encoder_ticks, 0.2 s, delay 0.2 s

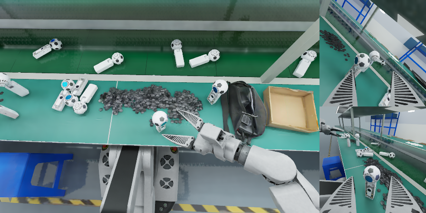R joints -129 -66 19 -109 42 5 46, 415 -209 174, 46 78 -43, 87 -48 7, 99. L joints 121 -2 -51 -129 -64 40 -4, 410 540 184, 93 20 -31, 36 -70 62, 100. Camera 237 -184 766, 39 4 -92, 4 -100 -3
585,1296,2267,808,2526,2102,2566,99,3420,2021,1462,584,1322,2502,1999,100

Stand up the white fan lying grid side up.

585,1296,2267,808,2526,2102,2566,100,3527,2155,1555,599,1609,2323,1785,100
